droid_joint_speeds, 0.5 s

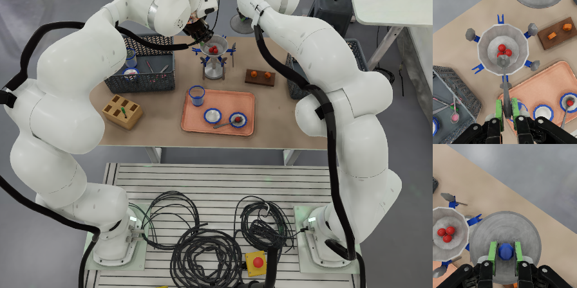R joints 46 30 -32 -76 26 126 -21, 733 -86 251, 36 24 -90, 55 -83 0, 20. L joints -5 6 -25 -101 5 124 -2, 584 88 264, 27 -14 -95, -48 -88 0, 12. Camera -226 25 1047, 45 0 -89, 1 -100 1

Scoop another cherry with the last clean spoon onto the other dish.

[0.00, 0.00, 0.00, 0.00, 0.00, 0.00, 0.00, 1.00, -0.08, 0.28, -0.01, 0.55, 0.11, -0.60, -0.04, 1.00]
